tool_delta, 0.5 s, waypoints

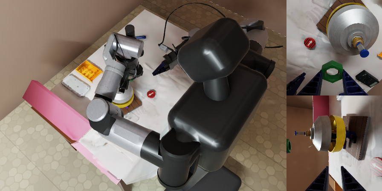R 51 1000 718, -85 33 -41, 22 93 29, 22. L -68 908 629, -1 99 13, -97 -4 23, 33. Camera 1153, -1 86 50, 100 1 0

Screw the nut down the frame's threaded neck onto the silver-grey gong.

R501501500500500500499 L514535499500510476467
